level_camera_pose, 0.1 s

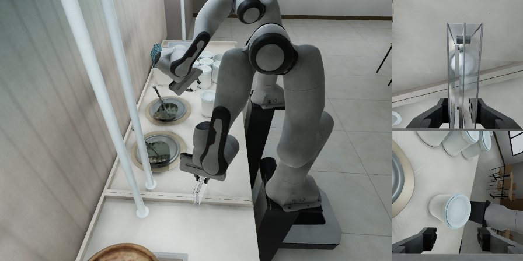R -17 810 1195, 66 73 18, 70 -68 20, 53. L 17 900 612, -3 98 -18, 95 -3 -32, 22. Camera 1031, -1 70 71, 100 1 0
R496702549566573518570432520053 L504725403497598482595497468022

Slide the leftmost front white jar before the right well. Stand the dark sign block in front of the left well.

R496702549566573518570432520052 L508724411495599484594499465000
